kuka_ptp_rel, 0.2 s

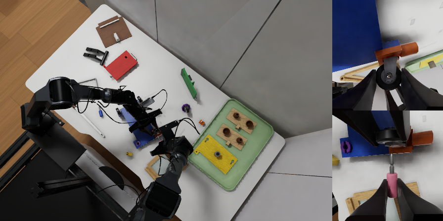R joints 11 108 -53 27 46 -73, 263 -166 59, -14 34 -93, 89 -38 -27, 13. L joints -39 130 -75 -75 38 -42, 288 -96 59, -7 -73 -68, 91 -33 25, 35. Camera 204 -239 1191, 16 14 -98, 64 -77 0

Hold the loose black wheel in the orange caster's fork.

R: PTP_REL {A1 0.70, A2 0.49, A3 -1.07, A4 -0.09, A5 0.34, A6 0.96}
R: GRIP(0.0)
L: PTP_REL {A1 0.03, A2 0.01, A3 -0.08, A4 0.10, A5 0.03, A6 -0.08}
L: GRIP(0.0)
